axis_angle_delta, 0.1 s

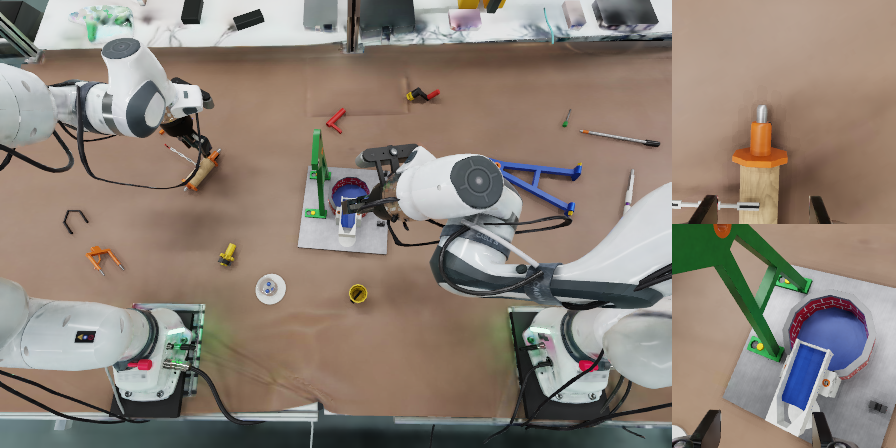R 271 -11 240, 28 38 -88, 29 -91 -30, 58. L 503 442 112, 0 0 -100, -52 -86 0, 57. Camera -10 28 930, 33 2 -94, 0 -100 -3

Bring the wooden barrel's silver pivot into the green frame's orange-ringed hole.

right position: 0.0 0.0 0.0; gripper: 5.9
left position: -0.1 0.8 -0.2; rotation: 0.44 -0.06 -0.90 1.6; gripper: 5.6
